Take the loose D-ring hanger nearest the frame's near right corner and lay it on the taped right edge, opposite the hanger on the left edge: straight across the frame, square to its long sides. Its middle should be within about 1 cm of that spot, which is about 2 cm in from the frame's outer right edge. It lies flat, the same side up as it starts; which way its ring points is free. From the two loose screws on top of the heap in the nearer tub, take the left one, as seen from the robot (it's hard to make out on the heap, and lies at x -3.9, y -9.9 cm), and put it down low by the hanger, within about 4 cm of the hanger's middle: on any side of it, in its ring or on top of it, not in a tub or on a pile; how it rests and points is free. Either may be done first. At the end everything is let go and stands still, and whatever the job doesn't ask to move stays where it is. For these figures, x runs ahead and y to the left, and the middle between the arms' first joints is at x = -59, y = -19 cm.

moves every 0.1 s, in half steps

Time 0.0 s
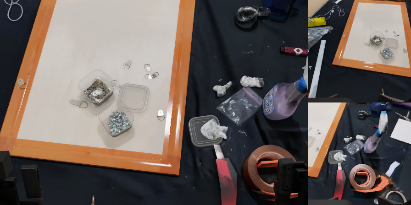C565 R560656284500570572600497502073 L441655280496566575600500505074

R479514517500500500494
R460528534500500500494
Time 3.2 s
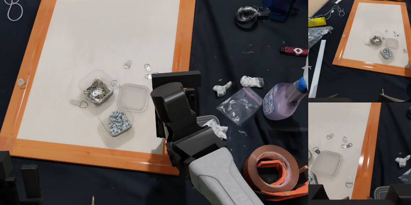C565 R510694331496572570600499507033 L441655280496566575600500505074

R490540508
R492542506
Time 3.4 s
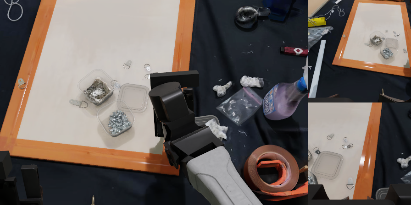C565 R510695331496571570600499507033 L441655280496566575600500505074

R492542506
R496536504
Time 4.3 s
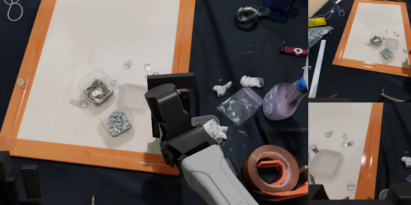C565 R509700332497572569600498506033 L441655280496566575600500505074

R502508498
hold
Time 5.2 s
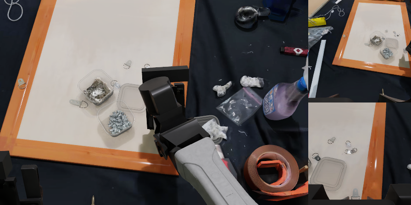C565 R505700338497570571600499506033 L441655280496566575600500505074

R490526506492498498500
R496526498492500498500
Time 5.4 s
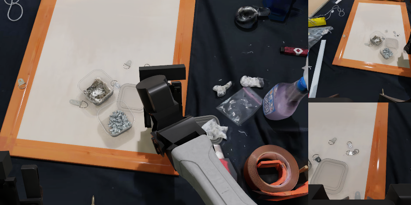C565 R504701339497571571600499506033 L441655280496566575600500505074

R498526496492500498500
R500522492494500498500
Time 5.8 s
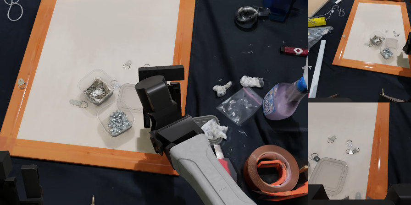C565 R504703339497571570600499506033 L441655280496566575600500505074

R502518492
R502520492
R502522492
R502526492
R502528492
R502530492
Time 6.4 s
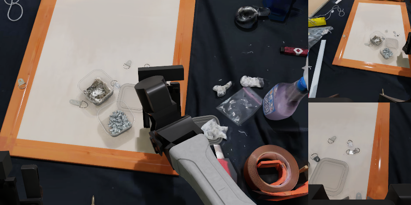C565 R503703339497571570600499506033 L441655280496566575600500505074

R502532490
R504530490494500498500
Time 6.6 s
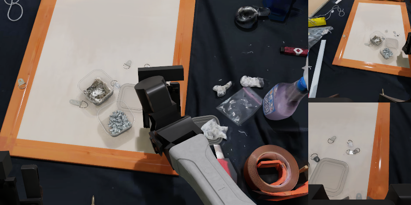C565 R503704340497571570600499506033 L441655280496566575600500505074

R504528490494500498500
R504526490494498498500
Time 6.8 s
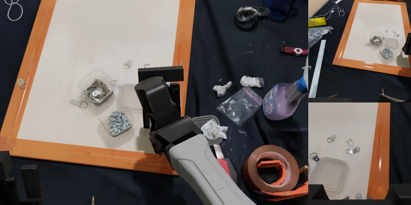C565 R503705340497571570600499506033 L441655280496566575600500505074

R504522490
R504522490
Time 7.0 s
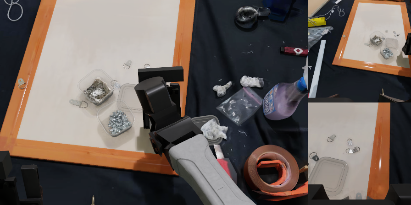C565 R504705339497571570600499506033 L441655280496566575600500505074

R504520490
R502514494
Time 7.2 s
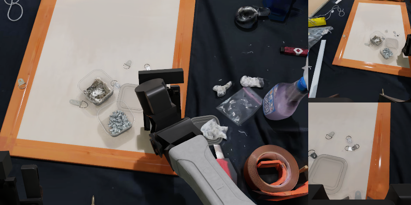C565 R504706339497572569600498506033 L441655280496566575600500505074

R500508496
R500506498
R500506498
R500508498
R500510498
R500512498
R500500500500500500500
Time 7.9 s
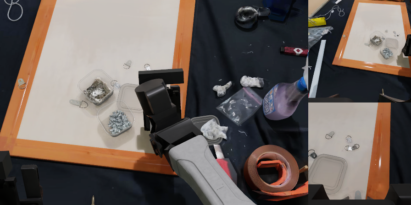C565 R504706339497572569600498506033 L441655280496566575600500505074

hold
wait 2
R500500500500500500495
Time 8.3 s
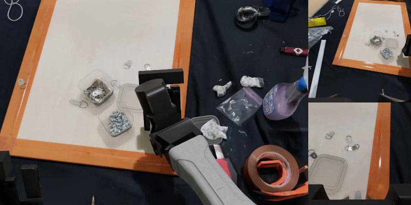C565 R504706339497572569600498506033 L441655280496566575600500505074

R500500500500500500495
R500500500500500500495
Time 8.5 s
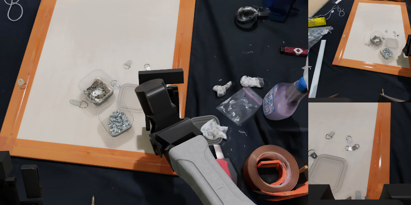C565 R504706339497572569600499506026 L441655280496566575600500505074

R500500500500500500495
R500500500500500500495
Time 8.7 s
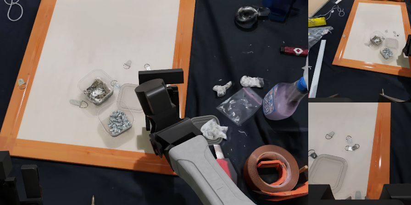C565 R504707339497572569600499506021 L441655280496566575600500505074

R500500500500500500495
R500500500500500500495
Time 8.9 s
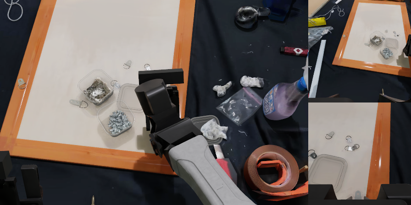C565 R504707339497572569600498506019 L441655280496566575600500505074

R500500500500500500495
R500500500500500500495
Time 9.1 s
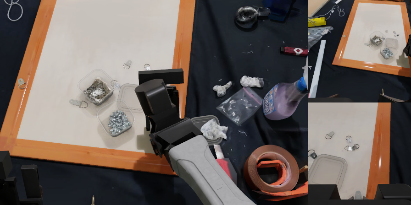C565 R504707339497572569600498506016 L441655280496566575600500505074

R500500500500500500495
R500500500500500500495
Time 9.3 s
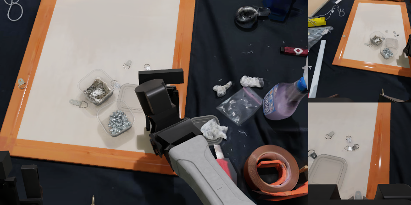C565 R504707339497572569600498506016 L441655280496566575600500505074

R500500500500500500507
hold
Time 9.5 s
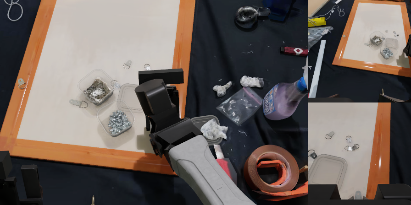C565 R504707339497572569600498506016 L441655280496566575600500505074

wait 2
R500482500
R500464500
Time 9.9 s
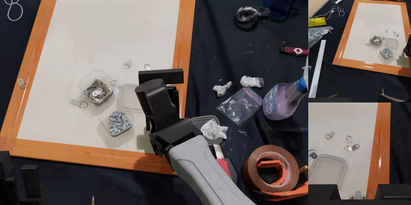C565 R504707339497572569600498506016 L441655280496566575600500505074

R508446506
R515424513
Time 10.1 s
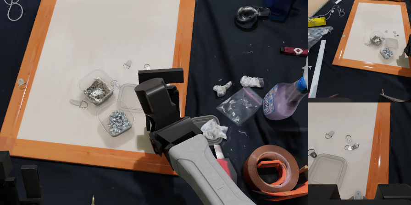C565 R504705338498573569600498506016 L441655280496566575600500505074

R535428532
R550444540500498500500
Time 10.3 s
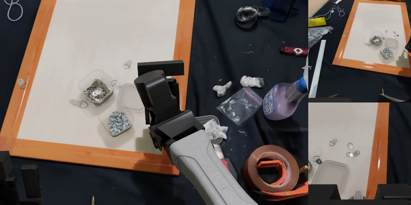C565 R504699341496571570600499506016 L441655280496566575600500505074

R555468533
R557494529494498498500
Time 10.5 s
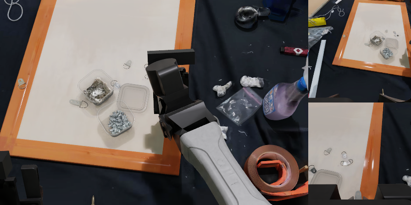C565 R509696345497570571600500504016 L441655280496566575600500505074

R545510518492496498500
R531512515492494498500
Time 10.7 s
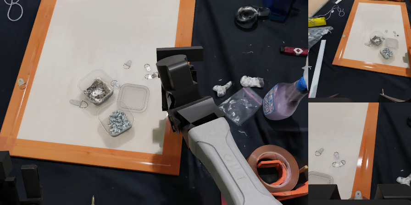C565 R513698347498572569600499504016 L441655280496566575600500505074

R518502511496494498500
R512498509
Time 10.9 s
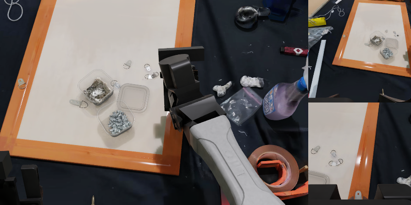C565 R514700347498573568600498505016 L441655280496566575600500505074

R510496506
R508500508
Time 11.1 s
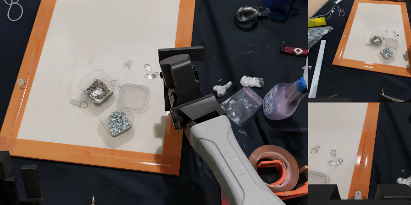C565 R514700347497573568600498506016 L441655280496566575600500505074

R510506508
R510506508
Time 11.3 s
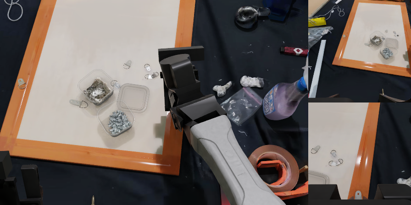C565 R514700347497573568600498506016 L441655280496566575600500505074

R512512509
R510516506
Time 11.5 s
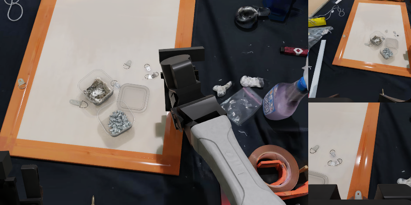C565 R515701348497573568600498506016 L441655280496566575600500505074

R508516506
R508510506
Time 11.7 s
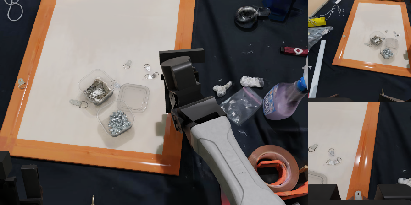C565 R515703347497573568600498506016 L441655280496566575600500505074

R506504506
R508498506
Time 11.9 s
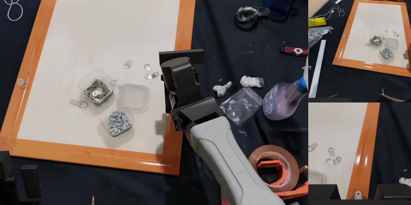C565 R515704348497573568600498506016 L441655280496566575600500505074

R508496506
R508494506
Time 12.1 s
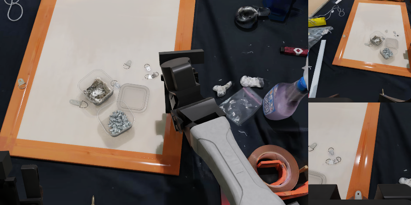C565 R515704348497573568600498506016 L441655280496566575600500505074

R508494506
R506494506
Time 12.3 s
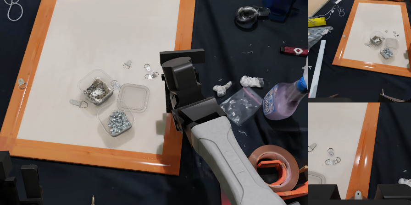C565 R515704348497573568600498506016 L441655280496566575600500505074

R504496504
R500496502
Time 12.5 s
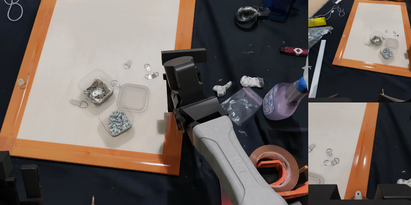C565 R516704348497573568600498506016 L441655280496566575600500505074

R498496500
R498496500
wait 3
R500502498
R500506496
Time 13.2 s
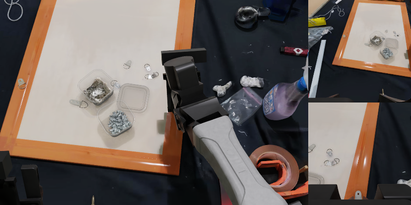C565 R516704348497573568600498507016 L441655280496566575600500505074

R500510496
R500506498
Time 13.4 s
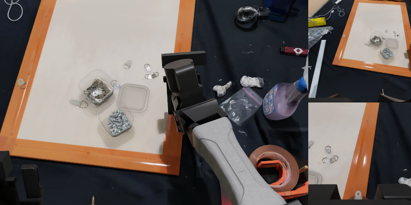C565 R516706348497574568600498507016 L441655280496566575600500505074

R498500502
R498502502
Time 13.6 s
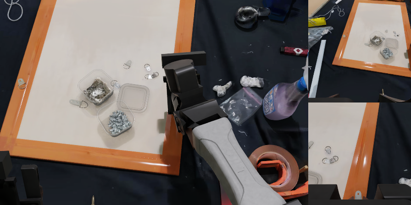C565 R516706348497573568600498507016 L441655280496566575600500505074

hold
R500504498
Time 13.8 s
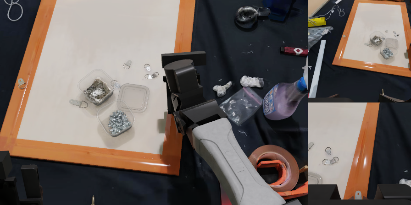C565 R516706348497573569600498507016 L441655280496566575600500505074

R500504496498500500514
R500504496498500500512
